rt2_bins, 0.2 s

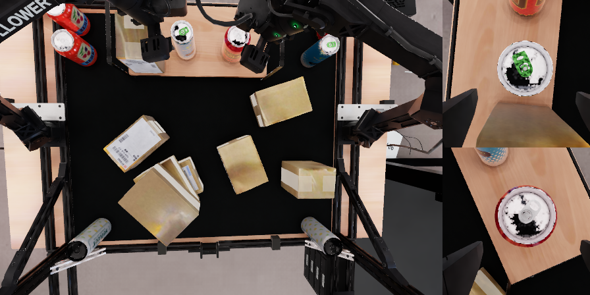R 222 -103 189, 13 32 -94, 92 -39 -1, 80. L 230 82 202, 0 -36 -93, -100 -7 3, 80. Camera 6 6 751, -8 -7 -99, 0 -100 7

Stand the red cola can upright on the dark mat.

0 131 134 116 128 128 128 0 129 123 114 128 128 128 0
